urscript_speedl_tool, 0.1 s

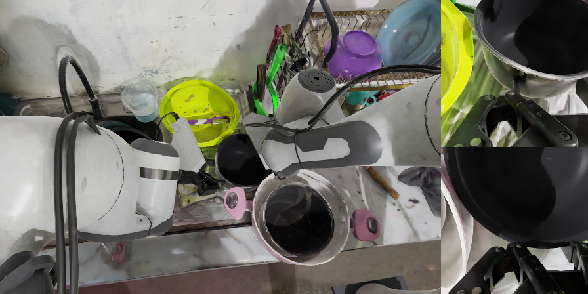R 191 748 362, -4 100 3, -38 -4 92, 45. L 39 743 293, 73 65 20, 38 -14 -91, 66. Camera 809, 5 89 45, 100 -6 0

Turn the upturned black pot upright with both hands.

speedl(in_tool([0.016, -0.002, 0.025, 0.06, 0.01, 0.00]), a=5) # right
rq_move(126) # right
speedl(in_tool([-0.032, -0.001, 0.000, -0.06, 0.00, -0.05]), a=5) # left
rq_move(63) # left
